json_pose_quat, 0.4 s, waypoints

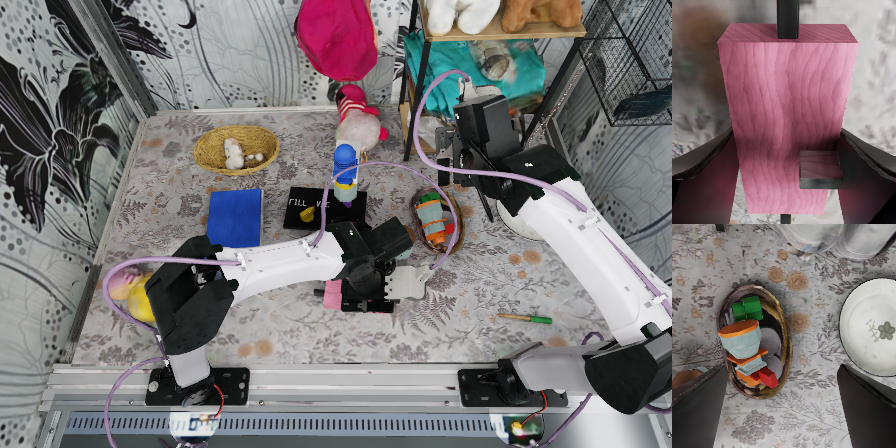R 347 -216 258, 78 -11 -62, -2 -99 15, 74. L 173 -15 51, 0 -26 -97, -99 10 -2, 58. Camera -117 6 852, 50 3 -86, 1 -100 -3
{"right": {"position": [0.347, -0.216, 0.258], "rotation": [0.072, 0.900, 0.025, 0.429], "gripper": 0.074}, "left": {"position": [0.173, -0.015, 0.051], "rotation": [0.088, 0.665, -0.736, 0.096], "gripper": 0.058}}

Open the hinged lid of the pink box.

{"right": {"position": [0.344, -0.215, 0.246], "rotation": [0.067, 0.906, 0.049, 0.414]}, "left": {"position": [0.168, -0.034, 0.024], "rotation": [0.099, 0.610, -0.781, 0.088], "gripper": 0.017}}
